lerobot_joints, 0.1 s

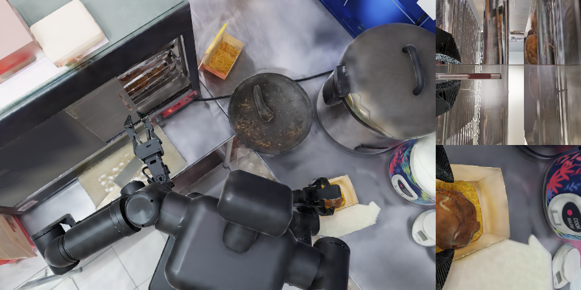R joints 24 -12 16 -116 -46 2 -81, 286 -327 61, 33 -64 -70, -88 -47 1, 83. L joints 67 40 6 -151 -158 14 -79, 247 441 350, 68 73 -8, -73 68 0, 23. Camera 7 49 1428, 22 9 -97, 36 -93 0
{"right_j1.pos": 24.4, "right_j2.pos": -11.7, "right_j3.pos": 16.5, "right_j4.pos": -116.2, "right_j5.pos": -46.2, "right_j6.pos": 1.8, "right_j7.pos": -80.6, "right_grip.pos": 88, "left_j1.pos": 67.2, "left_j2.pos": 40.3, "left_j3.pos": 5.8, "left_j4.pos": -150.6, "left_j5.pos": -157.9, "left_j6.pos": 13.6, "left_j7.pos": -79.2, "left_grip.pos": 24}

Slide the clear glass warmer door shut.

{"right_j1.pos": 25.1, "right_j2.pos": -12.1, "right_j3.pos": 16.7, "right_j4.pos": -119.5, "right_j5.pos": -46.3, "right_j6.pos": 3.3, "right_j7.pos": -82.7, "right_grip.pos": 88, "left_j1.pos": 67.2, "left_j2.pos": 40.3, "left_j3.pos": 5.8, "left_j4.pos": -150.6, "left_j5.pos": -157.9, "left_j6.pos": 13.6, "left_j7.pos": -79.2, "left_grip.pos": 23}
